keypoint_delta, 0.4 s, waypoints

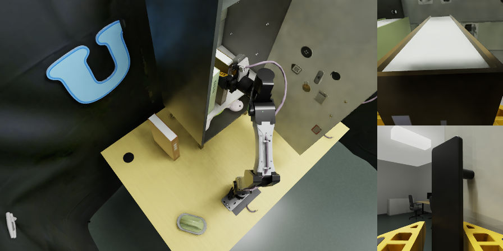R 559 744 458, -6 -47 -88, -100 -1 8, 29. L 125 730 609, -72 5 69, 70 3 72, 45. Camera 1264, 0 89 45, 100 0 0

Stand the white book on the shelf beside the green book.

R500500500505500500496500500 L517497483497498500493500490
